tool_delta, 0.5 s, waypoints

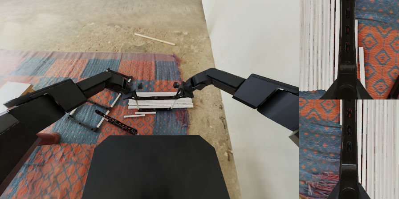R 189 541 333, -44 90 -1, -2 0 100, 18. L -95 544 325, 43 90 1, 3 0 -100, 18. Base. Camera 771, 0 87 49, 100 0 0

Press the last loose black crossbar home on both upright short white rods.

R506495488477498490482 L505501488515498508482 B500500500
